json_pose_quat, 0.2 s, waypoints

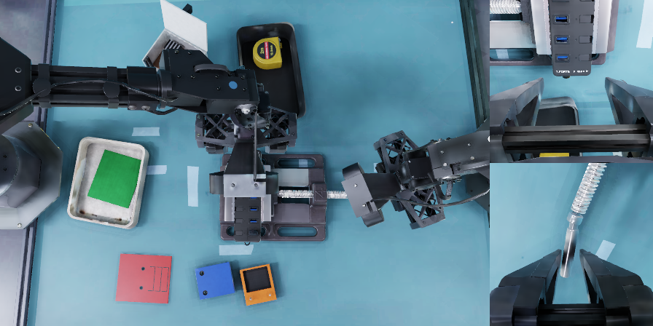R -35 -230 52, -2 4 -100, 94 35 0, 17. L 32 22 99, -8 1 -100, 1 100 1, 63. Camera -152 4 806, 22 3 -98, 0 -100 -3
{"right": {"position": [-0.035, -0.230, 0.052], "rotation": [0.019, -0.571, -0.821, -0.010], "gripper": 0.017}, "left": {"position": [0.032, 0.022, 0.099], "rotation": [0.042, -0.006, -0.999, -0.004], "gripper": 0.063}}

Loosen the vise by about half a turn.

{"right": {"position": [-0.020, -0.227, 0.056], "rotation": [0.116, -0.408, -0.904, -0.047], "gripper": 0.016}, "left": {"rotation": [0.042, -0.006, -0.999, -0.005], "gripper": 0.064}}
